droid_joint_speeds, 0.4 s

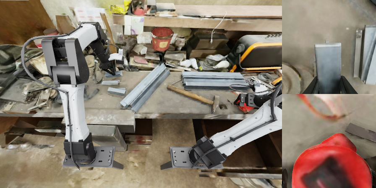R joints -59 116 77 -36 -16 -43, 258 -569 19, 36 -7 -93, -23 -97 -2, 91. L joints -1 132 121 -83 18 87, 432 172 95, -7 -31 -95, -100 -3 8, 25. Camera -62 3 561, 58 1 -81, 1 -100 0

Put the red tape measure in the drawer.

[0.00, 0.01, 0.02, -0.03, -0.01, -0.01, 0.14, 0.00, 0.00, 0.00, 0.00, -0.01, 0.00, 1.00]
